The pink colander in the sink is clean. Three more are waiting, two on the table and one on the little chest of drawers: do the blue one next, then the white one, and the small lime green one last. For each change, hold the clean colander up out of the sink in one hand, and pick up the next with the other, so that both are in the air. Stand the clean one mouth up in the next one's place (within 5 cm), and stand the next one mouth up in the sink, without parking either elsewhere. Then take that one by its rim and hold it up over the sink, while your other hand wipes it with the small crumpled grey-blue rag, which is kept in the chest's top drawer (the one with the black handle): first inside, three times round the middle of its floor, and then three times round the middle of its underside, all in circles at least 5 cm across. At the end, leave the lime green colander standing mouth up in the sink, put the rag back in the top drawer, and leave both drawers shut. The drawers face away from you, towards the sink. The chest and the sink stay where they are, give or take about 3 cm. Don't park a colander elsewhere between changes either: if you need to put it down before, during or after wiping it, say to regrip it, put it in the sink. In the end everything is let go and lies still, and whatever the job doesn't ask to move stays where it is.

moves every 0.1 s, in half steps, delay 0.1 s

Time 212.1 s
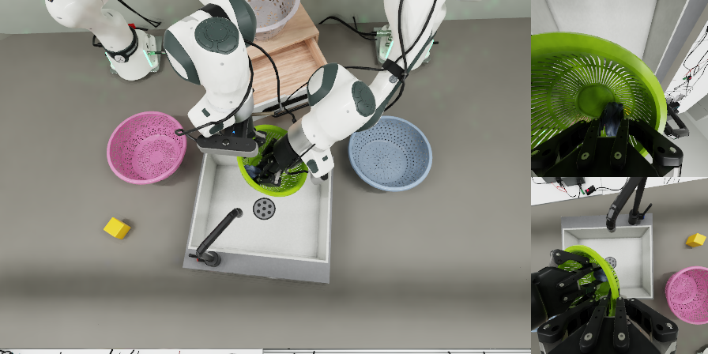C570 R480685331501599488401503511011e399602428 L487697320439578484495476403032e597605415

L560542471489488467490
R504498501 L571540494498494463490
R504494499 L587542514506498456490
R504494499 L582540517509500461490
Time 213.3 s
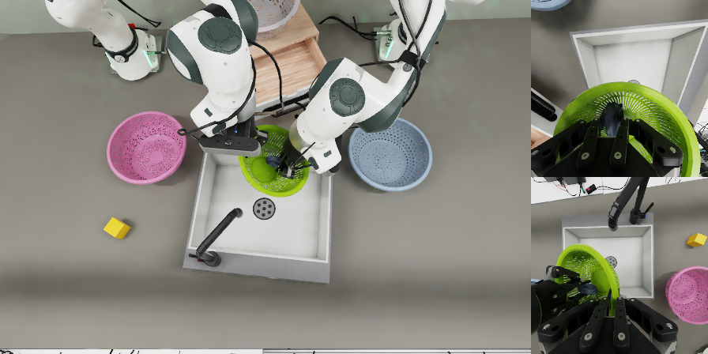C570 R481686332501599488401502511011e400602428 L503704332467594504483498401032e595603419

R497500497 L462508549524512520490
R497498497 L448500531516510528490
L433490516510506537490
L443492508506504530490
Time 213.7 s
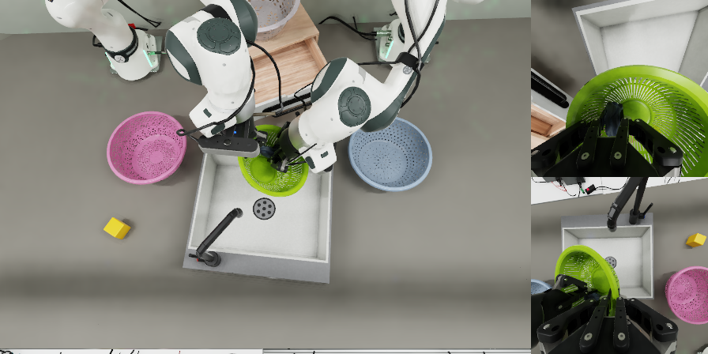C570 R481685331501599488401502511011e400602428 L497701339455588514478505403032e597603418

L445490479495496530490
R502504502 L443484460487490532490
R501504504 L455488463486490526490
R503506505 L469494448480484518490
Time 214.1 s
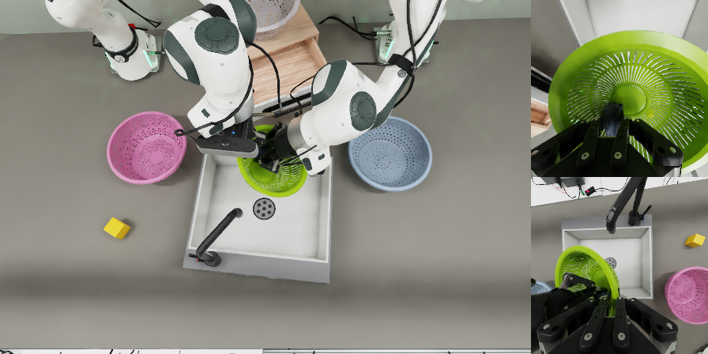C570 R480685331501599488401503512011e400602428 L488698336441580510480498402032e597604417

R505508507 L476496433475478513490
R505508507 L484500445480482508490
R503508505 L507518442476482497490
R503506505 L521528435474480486490
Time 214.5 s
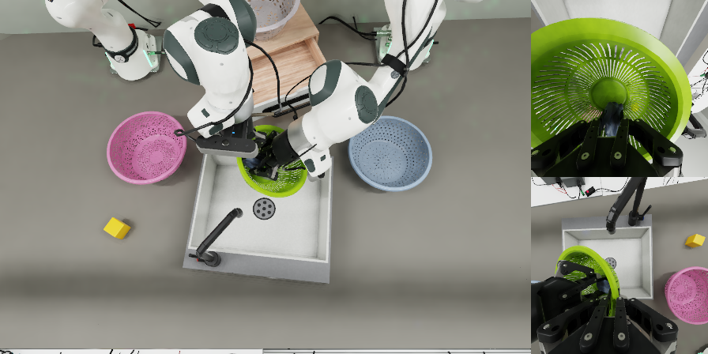C570 R480685331501599488401503512011e400602428 L485695326436576495490485402032e596604416

R503506505 L522530448479484485490
R500506502 L542540458482486471490
L564548463484488462490
L558542470489488467490
